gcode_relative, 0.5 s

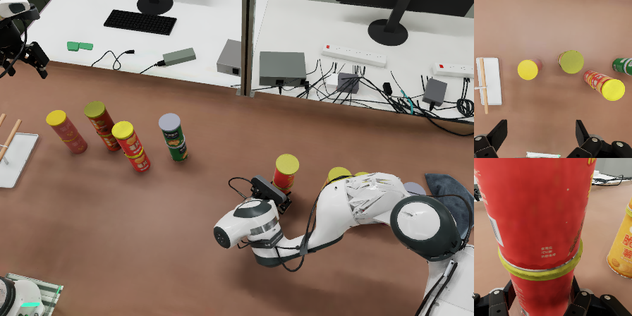R 535 -215 40, 76 -44 -48, -50 -87 1, 67. L 541 525 444, -7 0 -100, 9 -100 0, 88. Camera 34 -155 1083, 49 10 -86, 20 -98 0

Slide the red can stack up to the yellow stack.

T1 G91 G1 X-3.4 Y-40.2 Z-1.5 A0.0 B0.1 C-7.4 S26.8
